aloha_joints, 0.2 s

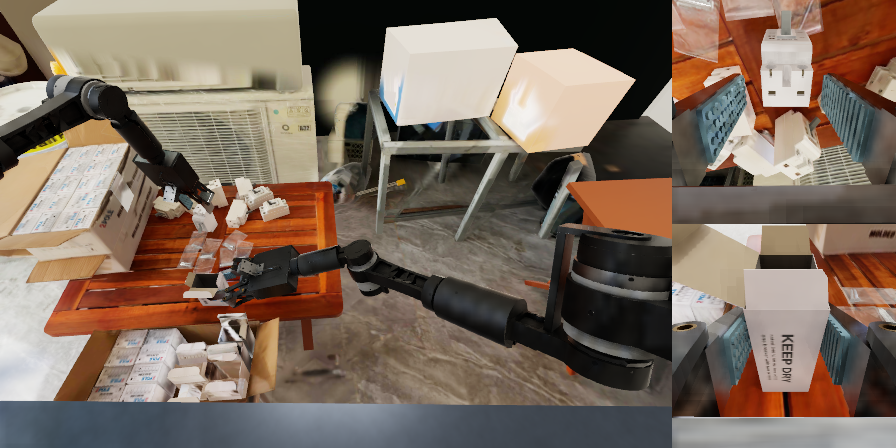R joints -38 116 -12 151 40 -108, 471 276 58, 0 91 -40, 100 0 0, 38. L joints 4 59 -48 92 -72 -4, 688 363 92, 24 -5 -97, 22 98 0, 52. Torso joints 36. Base. Camera 112 2 704, 65 0 -76, 1 -100 0
[0.074, 1.024, -0.835, 1.611, -1.257, -0.071, 0.61, -0.670, 2.023, -0.215, 2.630, 0.701, -1.882, 0.45, 0.036, 0.000, 0.000, 0.000]

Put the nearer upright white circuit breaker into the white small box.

[0.077, 1.024, -0.833, 1.612, -1.254, -0.071, 0.64, -0.670, 2.023, -0.215, 2.630, 0.701, -1.882, 0.40, 0.036, 0.000, 0.000, 0.000]
